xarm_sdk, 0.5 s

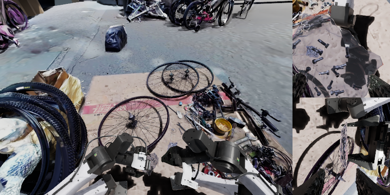R 42 -83 324, 14 71 -69, 3 70 72, 43. L 56 6 255, -8 -76 -65, -94 28 -21, 78. Camera -119 8 894, 69 -5 -72, -9 -100 -2
right.set_servo_cartesian([42.0, -82.7, 323.7, 134.0, 4.2, 172.8])
right.set_gripper_position(390)
left.set_servo_cartesian([56.4, 5.6, 254.6, -162.4, -47.0, -119.6])
left.set_gripper_position(709)

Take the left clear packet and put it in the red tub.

right.set_servo_cartesian([47.7, -49.8, 306.0, 132.5, 4.2, 171.4])
right.set_gripper_position(347)
left.set_gripper_position(647)
